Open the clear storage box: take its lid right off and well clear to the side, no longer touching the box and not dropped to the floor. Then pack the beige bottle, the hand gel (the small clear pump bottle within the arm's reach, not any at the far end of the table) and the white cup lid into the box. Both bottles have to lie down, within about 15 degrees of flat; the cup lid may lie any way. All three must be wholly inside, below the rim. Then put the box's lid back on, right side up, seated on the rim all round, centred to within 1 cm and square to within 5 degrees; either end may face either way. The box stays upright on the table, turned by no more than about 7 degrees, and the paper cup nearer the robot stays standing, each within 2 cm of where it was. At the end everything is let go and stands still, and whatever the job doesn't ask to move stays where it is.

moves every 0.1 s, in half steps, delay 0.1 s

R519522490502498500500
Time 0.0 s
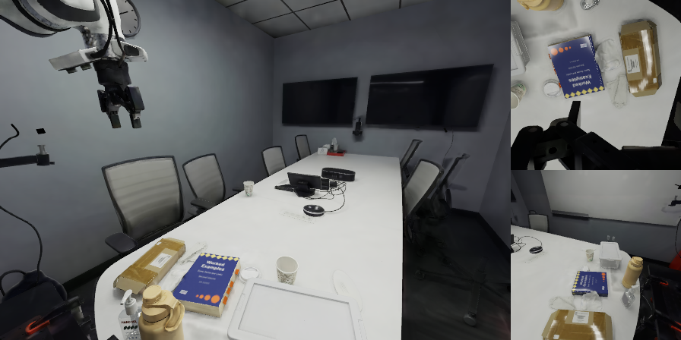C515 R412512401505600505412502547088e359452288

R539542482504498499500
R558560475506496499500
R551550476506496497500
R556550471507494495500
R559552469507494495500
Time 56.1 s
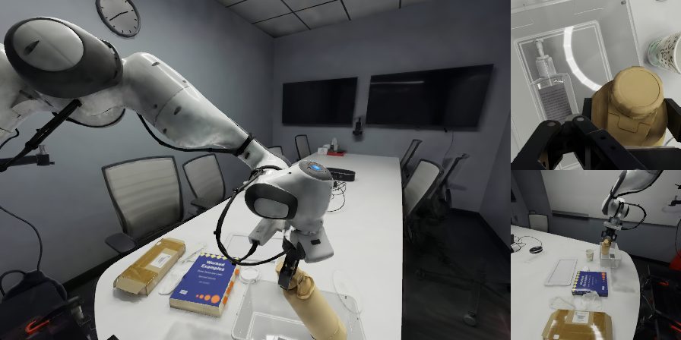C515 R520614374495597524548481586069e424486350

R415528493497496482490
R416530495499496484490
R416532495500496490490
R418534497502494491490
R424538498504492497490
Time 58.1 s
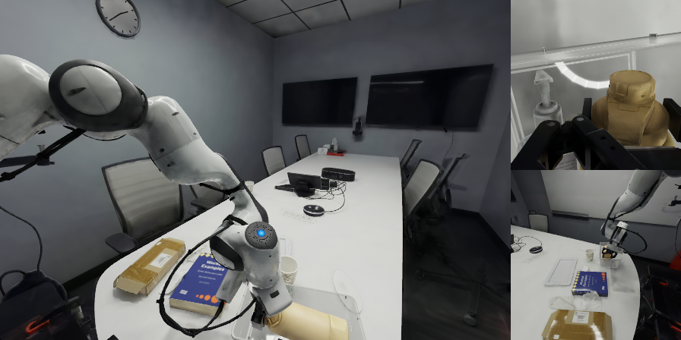C515 R506647377504595530534471589069e430497353

R505528503
R505528503504498499490
R504530501
R502530502502496500490
R502524502
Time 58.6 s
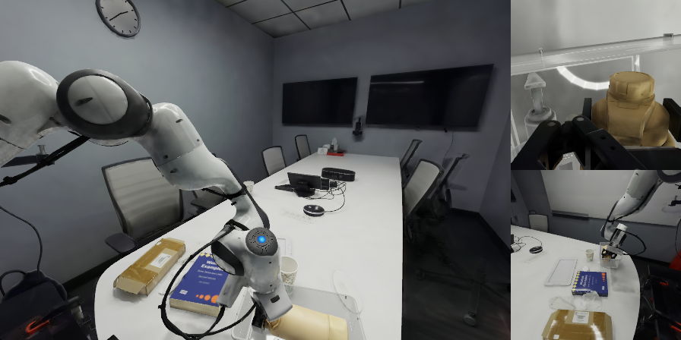C515 R506650377504595531533470589069e431500353

R502518500
R504514499
R504510499502500502514
R502508500502500502509
R502508500502500502509
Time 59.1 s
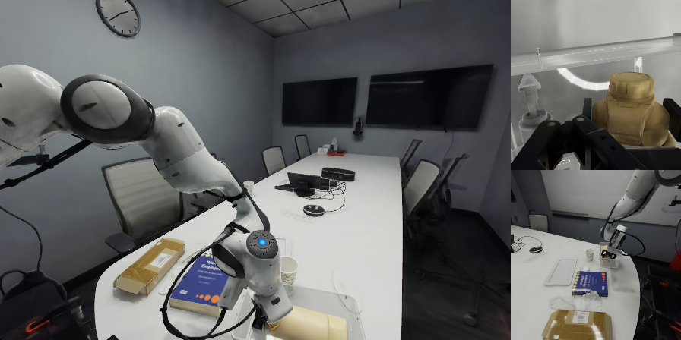C515 R506652378503595530533470590071e432501354

R502508500
R498508498
R496508499
R496506499
R496504499
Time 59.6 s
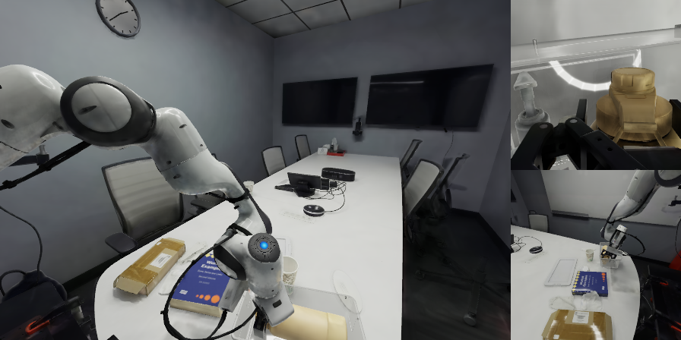C515 R507653378503595532533469589077e433502352

R496502499
hold
hold
hold
hold
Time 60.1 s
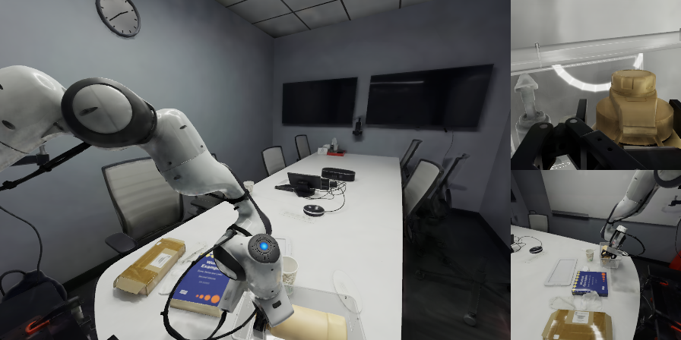C515 R507653378503595532533469589077e433502352

hold
hold
R499466494
R498434488
R497402482
R490376479
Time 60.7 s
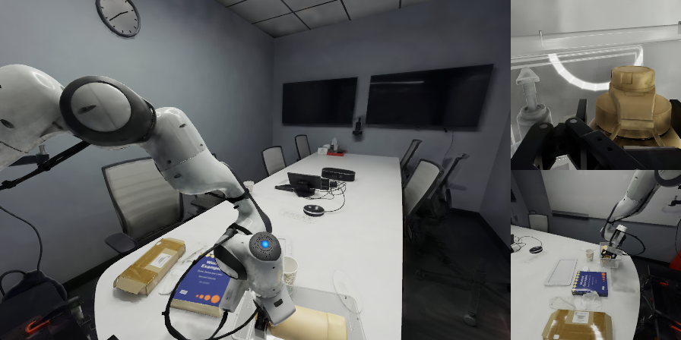C515 R508651377503595531531470590077e432500352

R480362481
R470360483503504506500
R460372516499500504511
R452386548493496505511
R447424577489492504509
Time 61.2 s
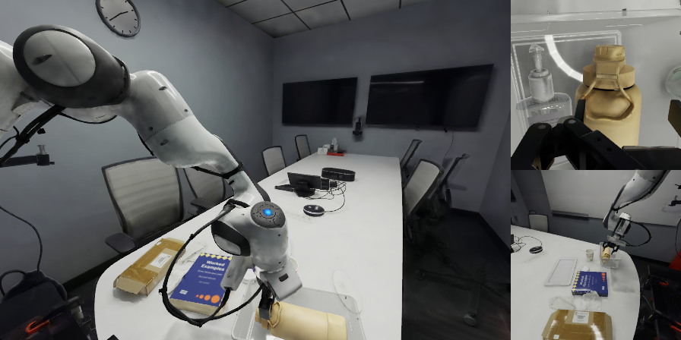C515 R510631375505595530529470591084e426487349

R446456593487492505500
R451484595484492503500
R465496562489496504500
R478500559488496502500
R489504561486496501500
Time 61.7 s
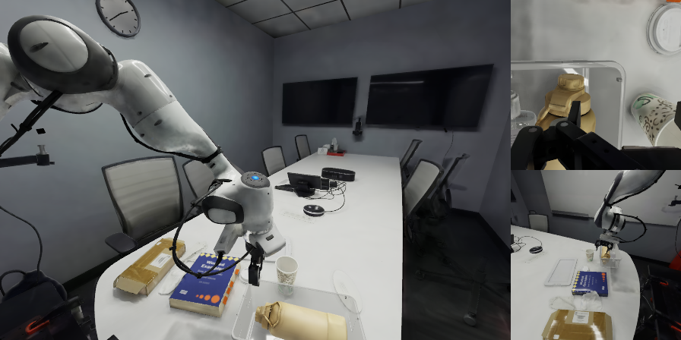C515 R502624392502597523522477595088e416483356

R492506575484494501500
R494506564488496502500
R491508571486494503500
R492508575486494503500
R491508583484492501500
